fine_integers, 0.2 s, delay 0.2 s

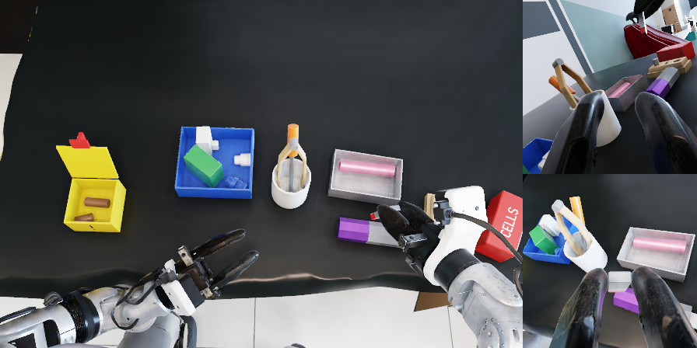R 313 -184 160, 65 56 -51, 44 -83 -35, 15. L 236 1 91, 66 -72 20, -62 -67 -41, 21. Camera 91 -61 740, 37 9 -92, 24 -97 0
31305,-18354,16034,-23253,-3369,-11256,1544,23643,149,9143,14672,-10678,21703,2129

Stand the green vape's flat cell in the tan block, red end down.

33841,-24056,14356,-25600,-2293,-11956,0,23675,150,9165,14672,-10681,21706,2218
